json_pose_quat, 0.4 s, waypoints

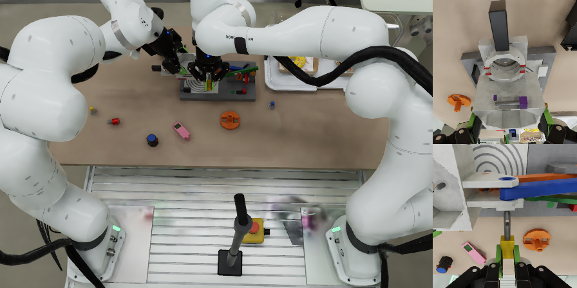R 433 63 109, -24 0 -97, 0 -100 0, 18. L 524 147 106, 0 -50 -86, 100 -1 0, 79. Camera -208 25 1051, 42 1 -91, 2 -100 0
{"right": {"position": [0.433, 0.063, 0.109], "rotation": [0.000, -0.992, -0.002, 0.123], "gripper": 0.018}, "left": {"position": [0.524, 0.147, 0.106], "rotation": [0.183, 0.685, 0.681, -0.185], "gripper": 0.079}}

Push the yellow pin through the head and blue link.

{"right": {"position": [0.435, 0.062, 0.111], "rotation": [0.000, -0.992, -0.004, 0.130], "gripper": 0.001}, "left": {"rotation": [0.183, 0.685, 0.680, -0.185], "gripper": 0.039}}
